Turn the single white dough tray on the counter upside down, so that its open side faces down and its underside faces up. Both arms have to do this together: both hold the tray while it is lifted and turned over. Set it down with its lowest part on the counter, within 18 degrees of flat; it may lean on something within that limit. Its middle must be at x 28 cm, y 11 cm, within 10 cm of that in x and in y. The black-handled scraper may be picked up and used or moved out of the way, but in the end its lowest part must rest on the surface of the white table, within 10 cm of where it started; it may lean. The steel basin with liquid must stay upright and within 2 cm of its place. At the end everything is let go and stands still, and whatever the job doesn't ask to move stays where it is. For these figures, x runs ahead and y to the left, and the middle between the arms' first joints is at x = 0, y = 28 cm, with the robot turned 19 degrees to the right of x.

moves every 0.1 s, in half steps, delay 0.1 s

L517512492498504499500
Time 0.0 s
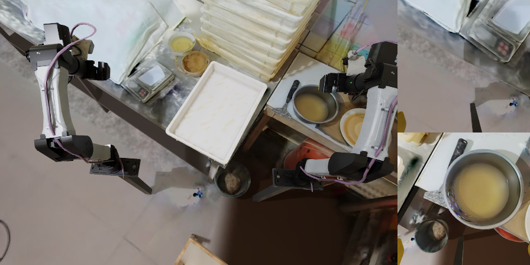C568 R622672370504587548600499493094 L401674383504590544600499493095

L535524482497508498500
L552540469496512495494
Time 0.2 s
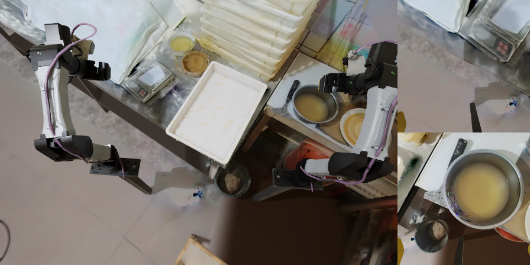C568 R622672370504587548600499493094 L403676382505590542600499491095

L558540463497512493494
L561540463497512493500
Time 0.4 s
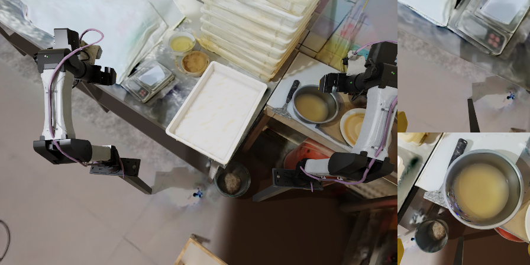C568 R622672370504587548600499493094 L408681379508591540599497486090

L542522479500506496500
L542526479499506494495
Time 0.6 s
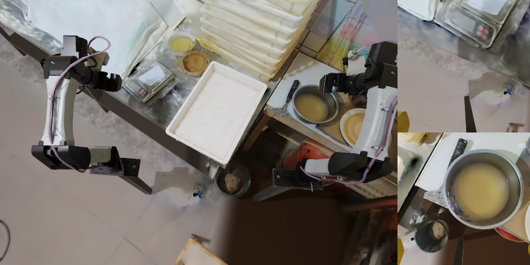C568 R622672370504587548600499493094 L413684376512592538598495481090

L547532478499506494495
L558544468497510493500
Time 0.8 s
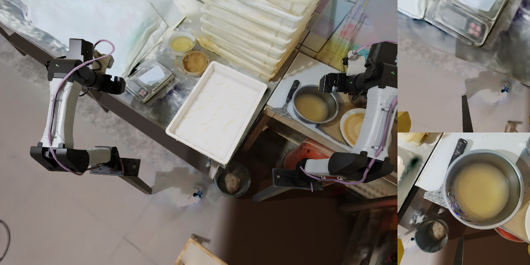C568 R622672370504587548600499493094 L416686374513592537598494479085

L541528476499506494500
L538526481499504494500
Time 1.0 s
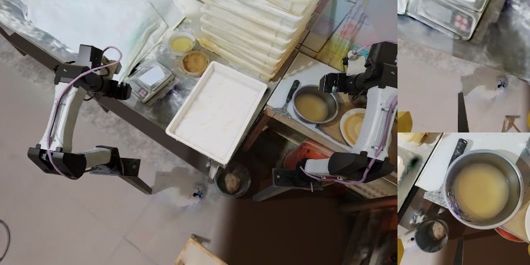C568 R622672370504587548600499493094 L422690371517593534596492473085

L545530481500504493500
L560542469497510493500
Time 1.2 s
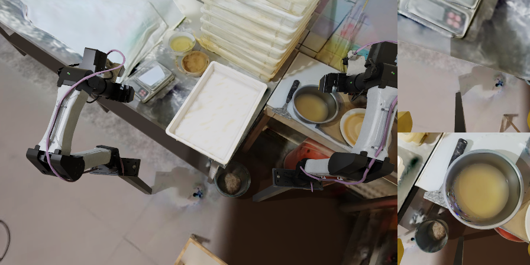C568 R622672370504587548600499493094 L425692370518592534596491472085

L541528476499504494500
L541526481499502494491
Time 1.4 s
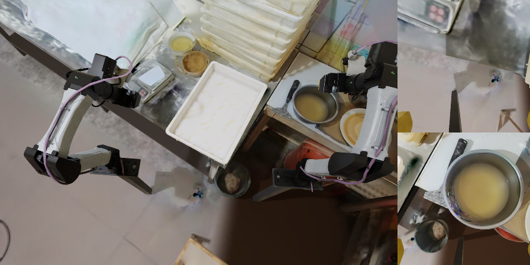C568 R622672370504587548600499493094 L430696366522593530594489466085

L545530481500504493491
L559544471497508493495
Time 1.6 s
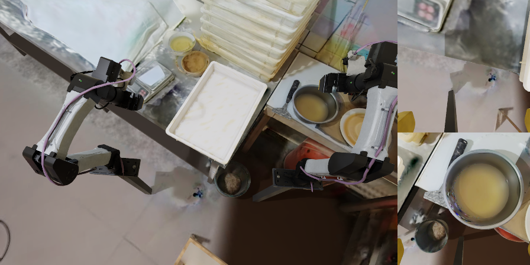C568 R622672370504587548600499493094 L433698365523593530593488465077

L539530479499504494500
L541526483500502493500
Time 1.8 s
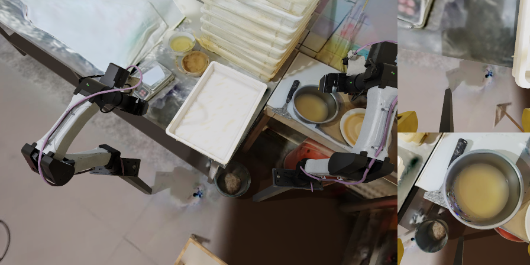C568 R622672370504587548600499493094 L438703361526593526591486460077

L546528484500504493500
L556538474497508493500
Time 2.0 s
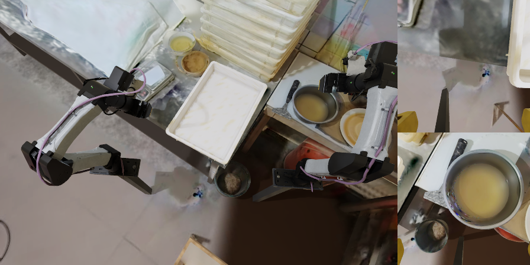C568 R622672370504587548600499493094 L441705360527593525590485459077

L542530482497504493500
L536524487499500494492
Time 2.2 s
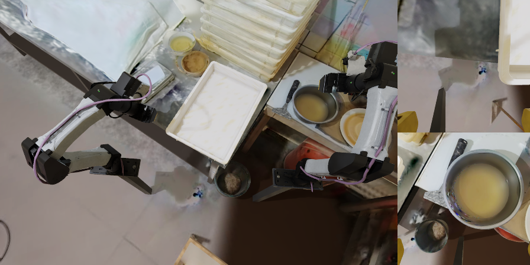C568 R622672370504587548600499493094 L446708357529593522588483455077

L531522491499500494492
L531524489498502496495
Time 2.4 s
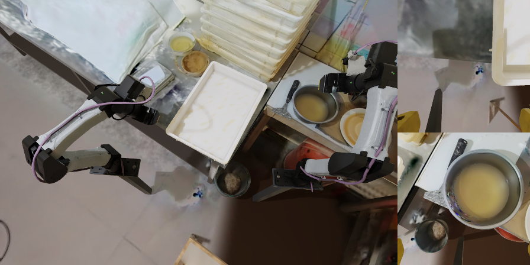C568 R622672370504587548600499493094 L448709356531592522587481455069

L525522490498502496500
L520518494
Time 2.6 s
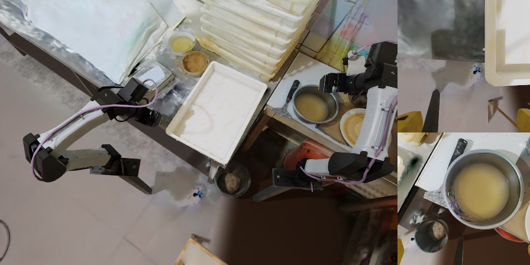C568 R622672370504587548600499493094 L451711355532592521586481454069

L518514495499500497500
L515514495
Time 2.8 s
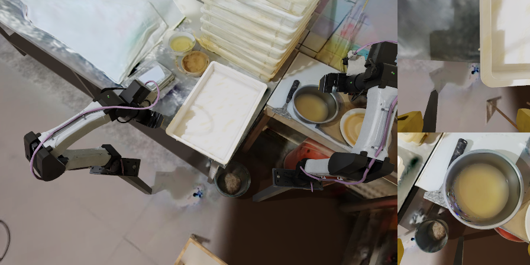C568 R622672370504587548600499493094 L452712354533592521586480453069

L515514495498500499500
L512516496
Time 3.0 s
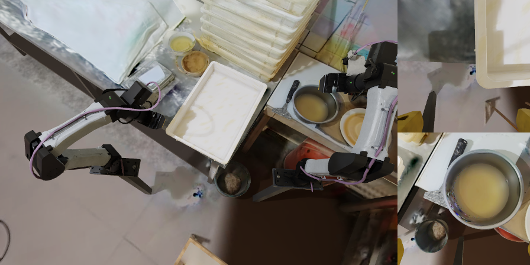C568 R622672370504587548600499493094 L454713354534592520585479452069

L512514496497500501500
L507512497
